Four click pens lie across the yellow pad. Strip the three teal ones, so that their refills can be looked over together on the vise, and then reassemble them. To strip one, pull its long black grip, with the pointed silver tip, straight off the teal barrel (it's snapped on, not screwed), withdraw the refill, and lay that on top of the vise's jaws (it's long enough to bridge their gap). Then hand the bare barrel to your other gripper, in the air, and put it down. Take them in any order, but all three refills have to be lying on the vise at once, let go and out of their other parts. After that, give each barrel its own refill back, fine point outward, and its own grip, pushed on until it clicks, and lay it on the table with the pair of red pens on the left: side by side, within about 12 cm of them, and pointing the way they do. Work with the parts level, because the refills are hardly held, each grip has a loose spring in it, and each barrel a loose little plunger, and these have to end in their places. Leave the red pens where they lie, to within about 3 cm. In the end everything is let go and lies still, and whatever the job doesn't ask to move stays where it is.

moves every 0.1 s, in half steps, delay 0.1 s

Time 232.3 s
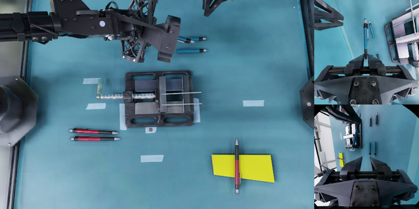C576 R527664349468581452499551586026 L492669336539586532464546419009

L460522434484568510492
R498512499504500500500 L459522427483572511492
R495518497511500501500 L458522424482574513492
R489546490525500499500 L456524419485576517492
R486568484534498500500 L455526418485578519492
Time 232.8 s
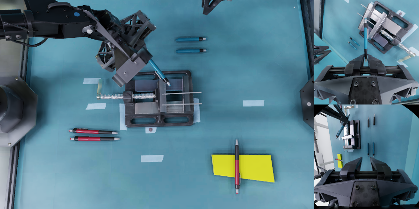C576 R526665351466584457501546589026 L486669322543590504422539450009

R481584476543496500500 L454524415487580520492
R482590475546496499500 L452526414489582521492
R485590477546498499500 L454524411493582523492
R488588480545498501500 L457522408494584524492
R493570483534498500500 L459520409500586522492
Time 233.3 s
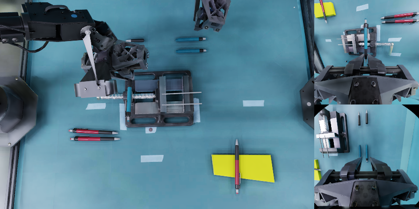C576 R521683348465593489500511599026 L476670303523595477405526515009

R497554485524498497500 L459524414501586523492
R503532490511498497500 L459524414504586522492
R506522492 L458524415507586522492
R509522491 L458522420508586520492
R510520489 L460522421510586519492
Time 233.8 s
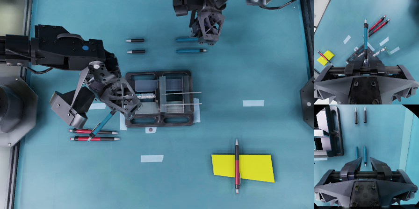C576 R519687347464593499500501600026 L469671285497598478435514574009

R511518492 L463522429511578517492
R506516492 L462524433512572515492
R505512496 L468528445511562514492
R503510495 L471532451510554512492
R502508496 L475552462508544511492
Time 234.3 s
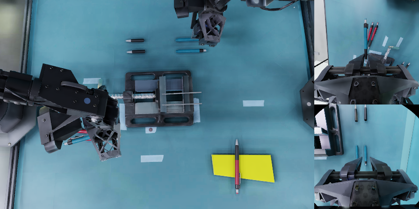C576 R521688347466594499500501600026 L463672272485599492478505597009

R501506498 L477572470508536511492
R501504498 L476590481507526513492
L475594487505520512492
L475582496503510513492
L478568500503504513492
